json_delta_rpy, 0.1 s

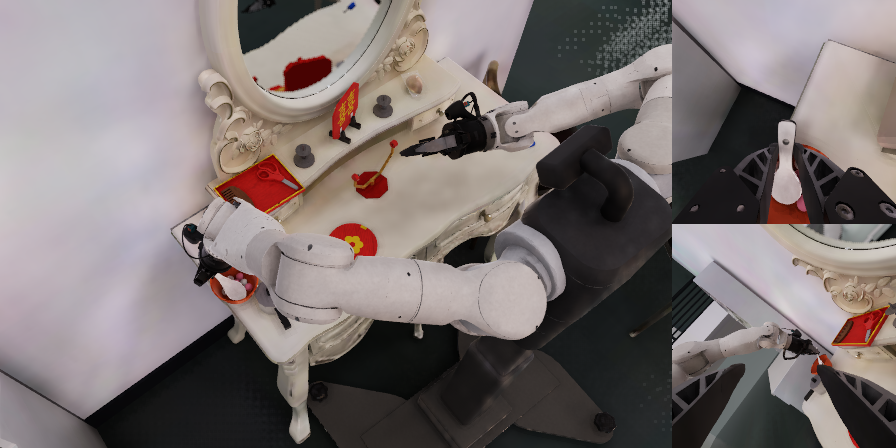R 358 6 410, 32 94 9, 59 -12 -80, 74. L 503 463 219, 32 15 -93, 40 -91 -1, 15. Camera -124 614 1357, 41 -33 -85, -63 -77 0

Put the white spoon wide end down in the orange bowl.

{"right": {"grip": 0.91}, "left": {"grip": 0.00}}
